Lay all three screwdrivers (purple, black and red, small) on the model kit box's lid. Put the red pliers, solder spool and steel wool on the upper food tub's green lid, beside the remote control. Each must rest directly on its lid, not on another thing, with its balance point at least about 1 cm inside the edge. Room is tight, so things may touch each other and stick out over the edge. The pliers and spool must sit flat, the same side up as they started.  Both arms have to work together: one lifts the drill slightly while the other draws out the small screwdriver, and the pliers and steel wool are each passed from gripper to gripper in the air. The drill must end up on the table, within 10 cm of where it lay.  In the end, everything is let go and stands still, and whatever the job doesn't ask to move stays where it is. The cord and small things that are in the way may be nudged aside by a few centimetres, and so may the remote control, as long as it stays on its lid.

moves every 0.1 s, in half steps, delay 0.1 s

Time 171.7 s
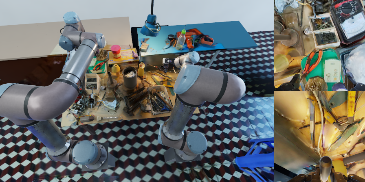C560 R542723434445576534450502414021 L414686434502599513402500518087

R417410420503540496490
R411410419503542496490
R405408418503544496490
R407416431503542496490
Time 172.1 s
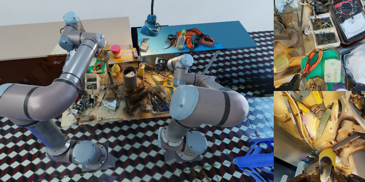C560 R530711423454577544435504425021 L414686434502599513402500518087

R411424442503540496490
R425442462503534496490
R437456479503530496490
R451468491503524496490
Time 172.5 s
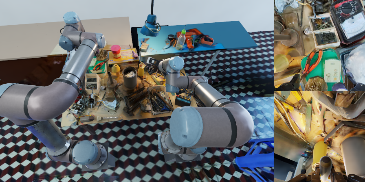C560 R520703416463577552423506436021 L414686434502599513402500518087

R457476505502522498490
R459482513502520498490
R460490519502518498490
R461494526502518498490
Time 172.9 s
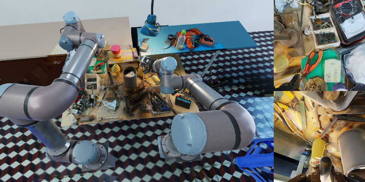C560 R514700416469577556417507444021 L414686434502599513402500518087

R464498530502516498490
R465502535502516498490
R467504537500516498490
R469504535500514498490
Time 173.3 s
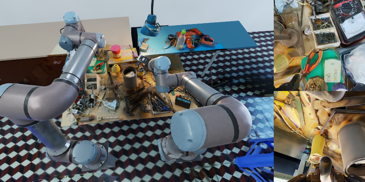C560 R509699419473577558414508450021 L414686434502599513402500518087

R471504536500514498490
R473506538500514498490
R473506538502514498490
R473508540502514498490
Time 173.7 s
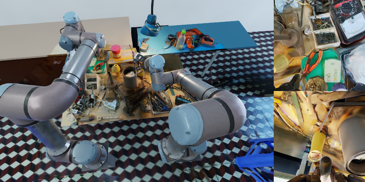C560 R506700423478577559411509455021 L414686434502599513402500518087

R473508540502514498490
R472508542502514498490
R472508542500514498490
R474508542500514498490
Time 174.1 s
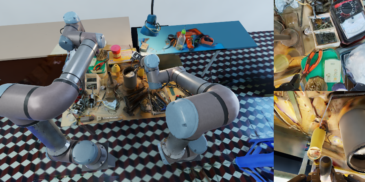C560 R502702428482577561409509460021 L414686434502599513402500518087

R480508533500510498490
R480508533500510498490
R478508533500510498490
R475508536500512498490
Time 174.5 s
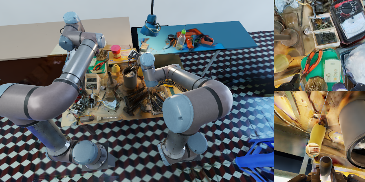C560 R500703432485577562407510465021 L414686434502599513402500518087

R475510538500512498490
R475510538500514498490
R475510540502514498490
R473510540502514498490
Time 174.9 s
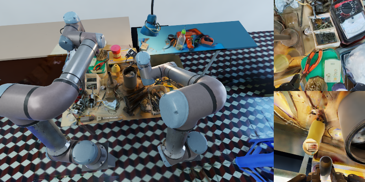C560 R496704437489577563405511470021 L414686434502599513402500518087

R473510540502514498490
R478508533500510498490
R478508533500510498490
R478508533500510498490
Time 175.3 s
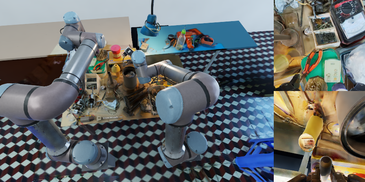C560 R493705441493577564404512475021 L414686434502599513402500518087

R477508537500512498490
R475508538500512498490
R475508540500514498490
R473510540500514498490
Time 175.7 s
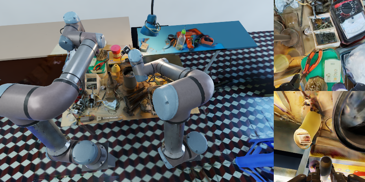C560 R490706445496577564403512479021 L414686434502599513402500518087

R473510540500514498490
R473510540500514498490
R478508533500510498490
R478506533500510498490
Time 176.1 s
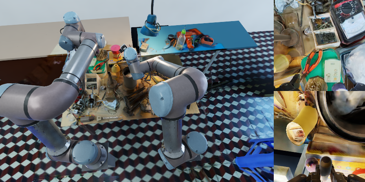C560 R487708450500576564402513485021 L414686434502599513402500518087

R478504533500510498490
R477502537500512498490
R475502538502512498490
R475502540502512498490
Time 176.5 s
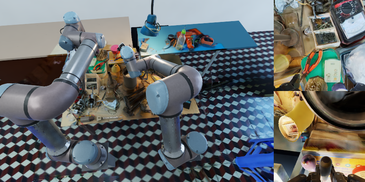C560 R484708454503576564402513489021 L414686434502599513402500518087

R478502535502512500490
R475492538500510500490
R475482540500510500490
R479490537500506500490
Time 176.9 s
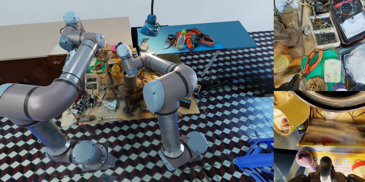C560 R481708458506576565401514494021 L414686434502599513402500518087

R484500532
R490508523
R495516515
R498520512
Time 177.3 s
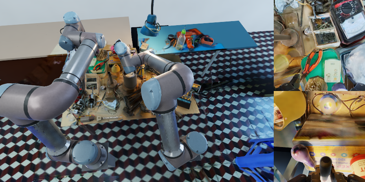C560 R478708462508576565401514496021 L414686434502599513402500518087

R499522508
R501522508
R501520506
R501520504
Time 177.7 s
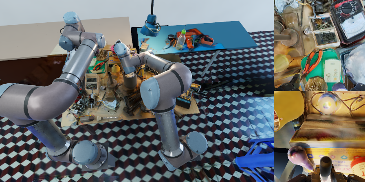C560 R478711463508576565401514496021 L414686434502599513402500518087

R503518505
R503518505
R504518503
R504516503
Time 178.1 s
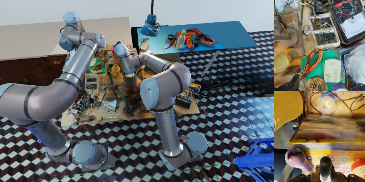C560 R478713464508576565401513496021 L414686434502599513402500518087

R504514503
R504514503
R504512503
R504512503
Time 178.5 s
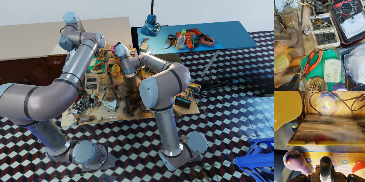C560 R478714464508576565401513496021 L414686434502599513402500518087

R504510501
R504510501
R502510500
R502510502
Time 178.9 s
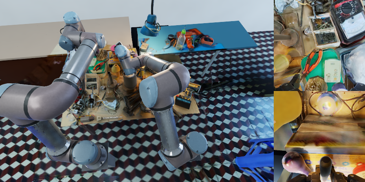C560 R478715464508576565401513496021 L414686434502599513402500518087

R502510502
R502510502
R502510502
R504508503
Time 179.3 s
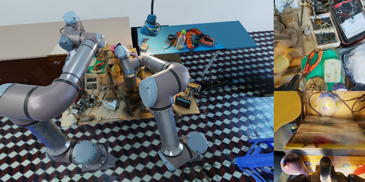C560 R478716464508576565401513496021 L414686434502599513402500518087

R504508501
R504506501
R504504501
R502504500
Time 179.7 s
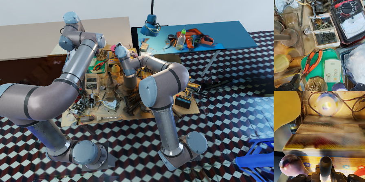C560 R478717464508576565401513496021 L414686434502599513402500518087

hold
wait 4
R502500500500500498514
R502500500500500498513
R502500500500500498513
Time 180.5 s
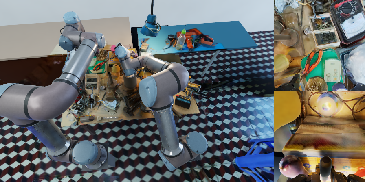C560 R478718464508576565401514496021 L414686434502599513402500518087

R502498500500500500513
R500498500500500500507
hold
hold
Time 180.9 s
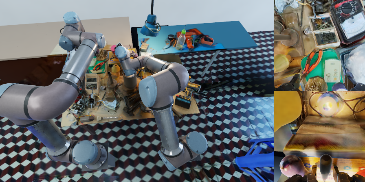C560 R478718464508576565401514496034 L414686434502599513402500518087

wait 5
R499488496
R499476492
R498464487
R498462487
R501460484 L511502498
R501460480 L521502494498502500500
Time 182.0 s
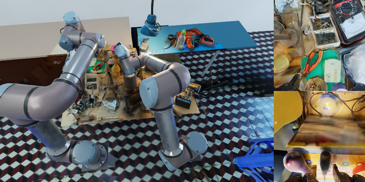C560 R478714463508576565401514496034 L414686434502599513402500518087

R504460478 L534504492
R509464473 L541504489
R513468470 L545504486496502499500
R516472468498500500500 L543504487
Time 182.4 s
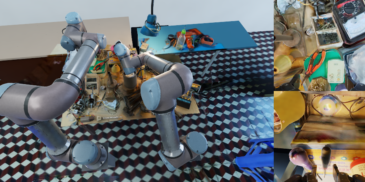C560 R478709461508576565401514496034 L417687433503599512402500519087

R520480465 L545506486496502499500
R525486464498498502500 L545506486494502499500
R527490462 L547506486
R529494460498498502500 L547506486
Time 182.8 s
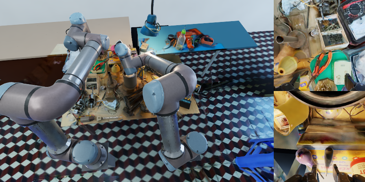C560 R480707458508576564401514496034 L422688432503599511402501519087

R531494461498498502500 L549506486496502499500
R531494461 L549506486496502499500
R531494461498496502500 L549506486494502499500
R531494461 L549506486494502499500
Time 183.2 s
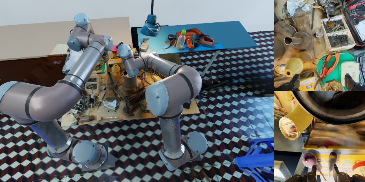C560 R484706452507577564401513495034 L428688430503600508402501520087

R526496468 L539504489
R526496468498498502500 L541504489
R528498468 L541504489496502499500
R530498467498498502500 L543504487
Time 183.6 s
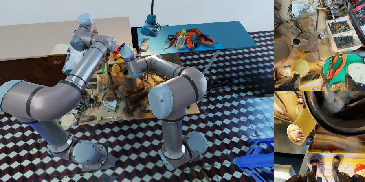C560 R487705449506577563401512493034 L433689429504600506402502521087

R533498465 L545506486496502499500
R533496463498498502500 L547506486494502499500
R533496463 L547506486
R533496461498498502500 L549506486494502499500
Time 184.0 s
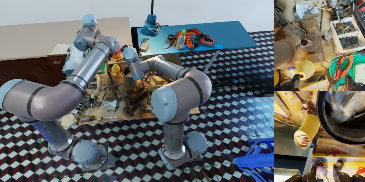C560 R491704444504578562401511493034 L438690427504600505402503521087

R530498467 L543506487
R532500467498498500500 L544506490
R534500469498496500500 L544506490496502499500
R536502470 L547508488
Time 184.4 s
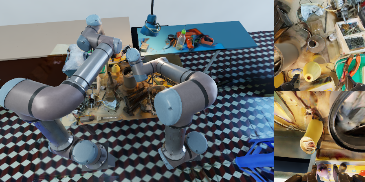C560 R494704440504579562401511492034 L444690425504600503403504522087

R538502470496496501500 L547508488494502499500
R540502470 L547510486494502501500
R533502475 L539508489494502501500
R534504478 L541508489
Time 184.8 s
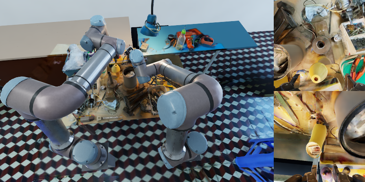C560 R499704436502580561401511490034 L449691424504600501403504523087

R536506478 L543506489496502499500
R540508481498498502500 L544508490
R544508479 L547508488494502499500
R544510481 L545508488
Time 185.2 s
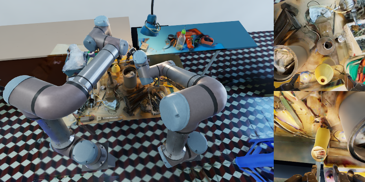C560 R503705434502580560401510490034 L454692423504600499403504523087

R544510481498498502500 L547508488494502499500
R544512481 L547506488
R546512484498496502500 L547508488496502499500
R546512484 L549508488496502499500
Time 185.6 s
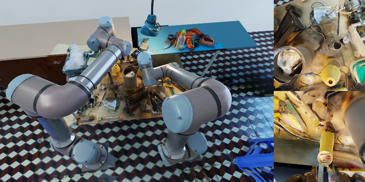C560 R508706432501581559401509489034 L459692421505600497403505524087

R546512484 L549508488494502499500
R546512484498498502500 L549508488494502499500
R546514482 L549508488494502499500
R548514482498498502500 L549508488494502501500
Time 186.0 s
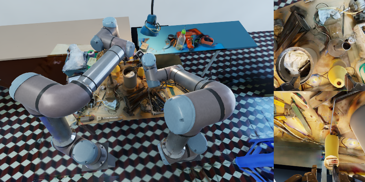C560 R513707430500581558401508487034 L465693420505600495403506525087

R539512487 L540506491
R539512485 L540506491
R537510484498498502500 L541506489496502499500
R540512481 L544506490
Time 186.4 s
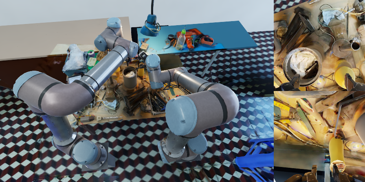C560 R518708428499582558401508487034 L470694418505600493403506525087

R542512479498496502500 L547508488496502499500
R542512479 L549508488494502499500
R544512479 L549508488494502499500
R544512479498498500500 L549508488494502499500
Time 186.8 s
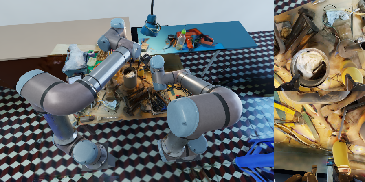C560 R523710426497582557401507486034 L476695417505600492404507526087

R545512477498498502500 L549508488
R536512482 L541506489
R536512480 L541506489496502499500
R536512480498498502500 L541506489
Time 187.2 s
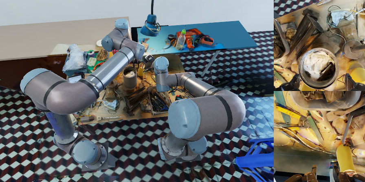C560 R528711423497583556401506485034 L481695415505599490404508527087

R540512479 L544508490494502501500
R542512479498496500500 L547508488494502501500
R543512477498496500500 L549508488494502501500
R543512477 L549508488
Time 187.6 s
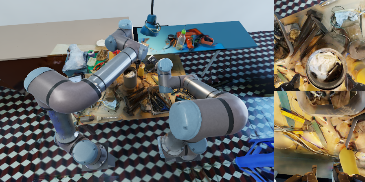C560 R533712421496583555401506484034 L486696414505599488404509527087

R543512477498498502500 L549508488496502499500
R543512475 L549508488496502499500
R536510480 L541506489
R536510480498498502500 L541506489496502499500
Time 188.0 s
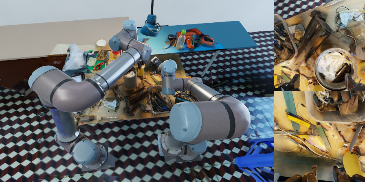C560 R538713418495584555402505483034 L492697413505599486404509528087

R536512480 L541506489
R538512478496498501500 L544508490494502499500
R541514477 L547508488494502499500
R543514475 L549508488494502499500
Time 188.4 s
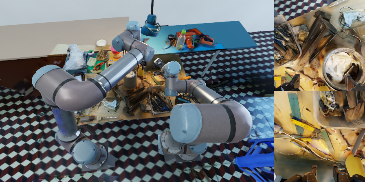C560 R542714416494584554402504482034 L497697411505599484405510529087

R543514475496496501500 L549508488494502499500
R543514475 L549508488
R543514475 L549508486496502501500
R534512480 L541508489
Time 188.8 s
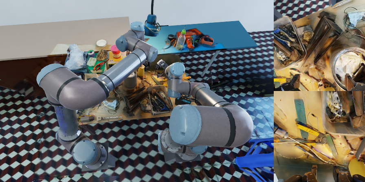C560 R547716413493585553402504481034 L502698410506598482405511529087

R534512480 L541508489496502501500
R536512478498498502500 L541508489
R539512476 L543508489494502499500
R541512475 L545510488494502499500
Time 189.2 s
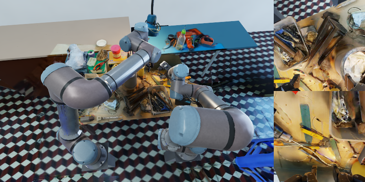C560 R551717411492585552402503480034 L507699409505598481405511530087

R541512475498498502500 L547510488494502499500
R543514475 L549510488
R543514475498496502500 L549510486494502499500
R543514475 L549510486
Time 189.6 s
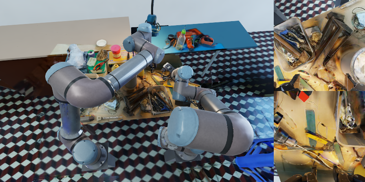C560 R556718408491585551402502480034 L512700407505598479405512530087

R534512480 L541508489
R534512480496498501500 L541510489496502499500
R534512480 L541510489
R538512478 L543510489496502499500
